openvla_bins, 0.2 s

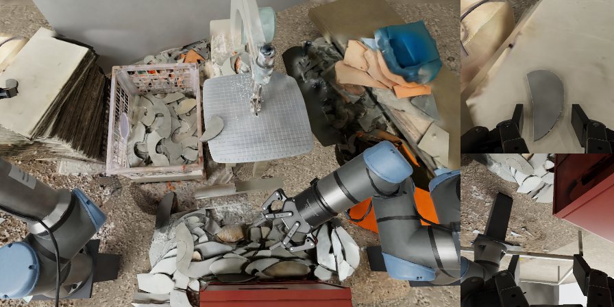R 84 188 609, -66 58 48, 54 81 -22, 56. L -791 -221 925, -7 -38 92, 100 -8 4, 50. Camera 1151, 2 -39 -92

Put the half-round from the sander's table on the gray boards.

128 128 128 128 128 128 164 128 128 128 128 128 127 146
